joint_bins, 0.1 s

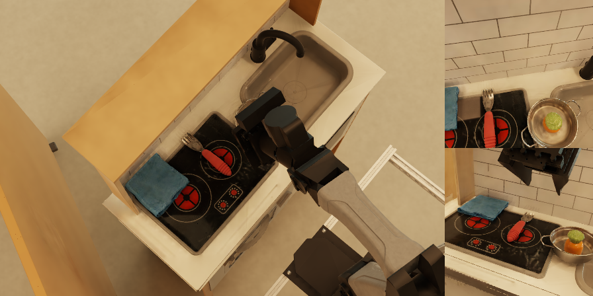R joints -14 76 57 -22 -4 -3, 354 -77 217, 75 -11 -65, -16 -99 -1, 54. Camera 137 269 1481, 19 -22 -96, -75 -66 0

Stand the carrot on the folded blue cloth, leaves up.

125 131 125 133 128 127 190
